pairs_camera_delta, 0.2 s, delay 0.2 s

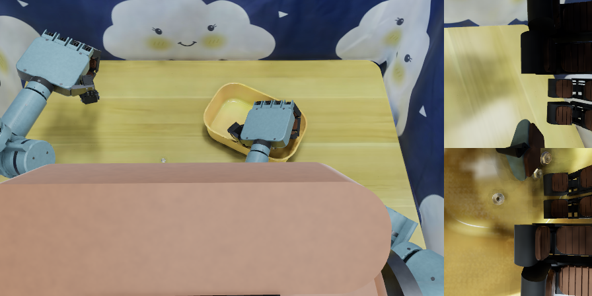R 125 -45 957, 31 45 84, -63 76 -18, 19, tips -70 -79 102, -72 -106 108, -50 -118 108, -14 -82 62, 5 -92 52. L -301 -146 825, -17 42 89, -10 -91 41, 21, tips -72 82 101, -70 109 105, -48 122 106, -12 82 60, 8 91 52. Camera 846, 1 -44 -90

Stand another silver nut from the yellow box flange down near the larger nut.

R: position x=+0 y=-1 z=-2 rotation rx=+0.1 ry=-0.2 rz=-0.1 grip=+3 thumb thumb_x=+0 thumb_y=+0 thumb_z=+0 index index_x=+0 index_y=+1 index_z=+0 middle middle_x=+0 middle_y=+1 middle_z=+0 ring ring_x=+0 ring_y=+0 ring_z=+0 | L: position x=+0 y=+0 z=+0 grip=+1 thumb thumb_x=+0 thumb_y=+0 thumb_z=+0 index index_x=+0 index_y=+0 index_z=+0 middle middle_x=+0 middle_y=+0 middle_z=+0 ring ring_x=+0 ring_y=+0 ring_z=+1 little little_x=+0 little_y=+0 little_z=+0
